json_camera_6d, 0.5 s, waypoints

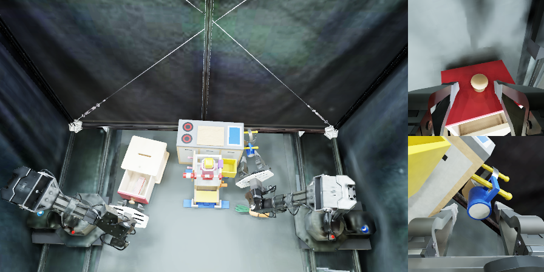R 187 81 1200, -1 -79 62, 76 -41 -50, 50. L -282 269 1170, -11 -10 99, -94 -32 -14, 45. Camera 1245, 2 -44 -90
{"right": {"position": [0.187, 0.081, 1.200], "rotation": [-0.648, -0.464, -0.604, 0.761, -0.409, -0.503], "gripper": 0.050}, "left": {"position": [-0.282, 0.269, 1.170], "rotation": [-0.331, 0.942, 0.059, -0.937, -0.320, -0.142], "gripper": 0.045}}

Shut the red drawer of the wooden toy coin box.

{"right": {"position": [0.187, 0.078, 1.198], "rotation": [-0.648, -0.461, -0.606, 0.761, -0.407, -0.505], "gripper": 0.050}, "left": {"position": [-0.288, 0.267, 1.188], "rotation": [-0.337, 0.939, 0.062, -0.933, -0.324, -0.155], "gripper": 0.044}}
